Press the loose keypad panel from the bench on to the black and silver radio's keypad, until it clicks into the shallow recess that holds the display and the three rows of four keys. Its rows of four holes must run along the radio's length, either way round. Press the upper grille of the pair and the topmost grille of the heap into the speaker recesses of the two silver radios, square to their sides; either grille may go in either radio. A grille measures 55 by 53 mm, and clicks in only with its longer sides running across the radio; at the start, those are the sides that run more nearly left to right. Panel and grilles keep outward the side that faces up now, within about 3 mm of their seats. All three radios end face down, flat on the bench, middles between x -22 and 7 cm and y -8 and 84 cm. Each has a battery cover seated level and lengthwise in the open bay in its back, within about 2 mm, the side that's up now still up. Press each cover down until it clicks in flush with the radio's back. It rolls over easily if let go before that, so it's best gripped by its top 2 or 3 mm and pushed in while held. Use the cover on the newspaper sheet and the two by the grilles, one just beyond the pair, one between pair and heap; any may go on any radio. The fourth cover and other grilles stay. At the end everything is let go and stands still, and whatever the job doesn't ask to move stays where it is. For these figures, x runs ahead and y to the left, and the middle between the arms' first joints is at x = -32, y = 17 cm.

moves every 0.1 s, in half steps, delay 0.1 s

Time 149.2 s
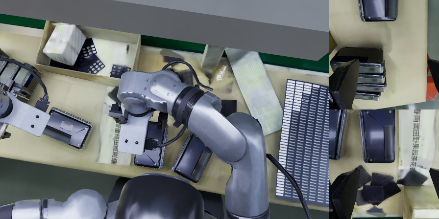C580 R489702279496598483402499519079e530641265 L425700285494600501461498408079e424652238

hold
hold
hold
hold
hold
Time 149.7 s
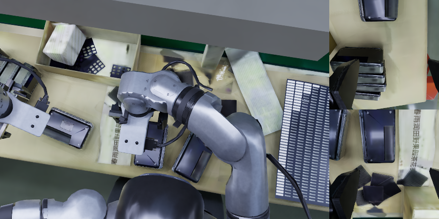C580 R489702279496598483402500519079e530641265 L425700285494600501461498408079e424652238

hold
hold
hold
hold
hold
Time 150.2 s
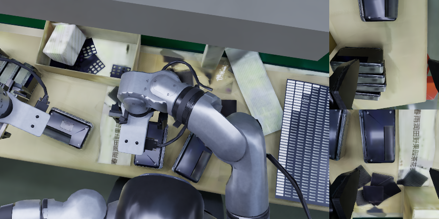C580 R489702279496598483402500519079e530641265 L425700285494600501461498408079e424652238

done
